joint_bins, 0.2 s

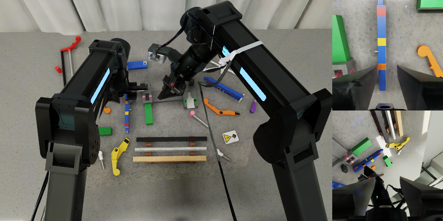R joints 19 148 139 -82 -40 -42, 427 15 203, -23 61 -76, -80 32 51, 44. L joints -12 158 131 -66 1 -9, 482 147 48, -7 1 -100, 5 100 0, 28. Camera 148 36 761, 37 -4 -93, -9 -100 0

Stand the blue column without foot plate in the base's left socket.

128 128 128 128 128 128 133 125 122 110 141 127 124 83
